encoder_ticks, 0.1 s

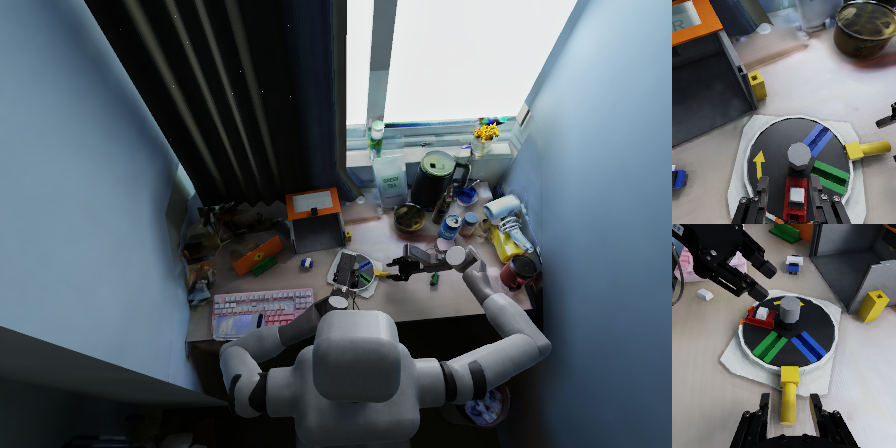R joints 34 58 -52 -82 33 -1 58, 424 -171 52, 13 81 -58, 99 -15 1, 39. L joints -28 22 67 -117 -74 36 72, 411 -19 89, 73 -25 -64, -33 -94 -1, 41. Camera -105 27 1335, 50 -1 -87, -5 -100 -2
2433,2708,1452,1116,2421,2034,2708,39,1731,2299,2809,720,1206,2452,2871,41

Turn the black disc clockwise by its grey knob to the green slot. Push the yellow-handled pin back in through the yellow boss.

2433,2708,1452,1116,2421,2034,2708,38,1775,2224,2837,783,1357,2361,2893,44
